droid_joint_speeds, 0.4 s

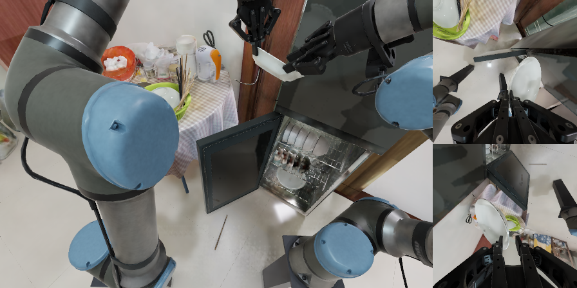R joints -58 -51 -112 -60 104 144, 346 -172 1023, 45 57 -68, -89 37 -27, 32. L joints -114 -107 -43 -125 76 -44, 416 -97 1019, -16 -20 -97, 36 -92 13, 4. Camera -111 -2 1273, 63 2 -78, 2 -100 0

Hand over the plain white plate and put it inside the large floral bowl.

[0.00, -0.01, -0.03, 0.04, 0.00, -0.01, 0.64, 0.00, 0.00, 0.00, 0.00, 0.00, 0.00, 1.00]
